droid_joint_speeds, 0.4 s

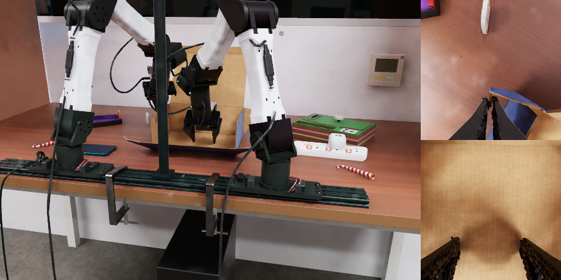R joints 43 109 61 -24 15 38, 318 -17 17, 41 2 -91, 4 -100 0, 60. L joints -22 106 74 -41 -23 -47, 400 165 89, 41 26 -88, 50 -86 -2, 2. Camera -749 -257 367, 93 19 -31, 20 -98 1

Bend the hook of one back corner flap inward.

[0.00, 0.00, 0.00, 0.00, 0.00, 0.00, 0.32, 0.01, 0.00, 0.00, 0.01, 0.01, 0.00, 0.77]
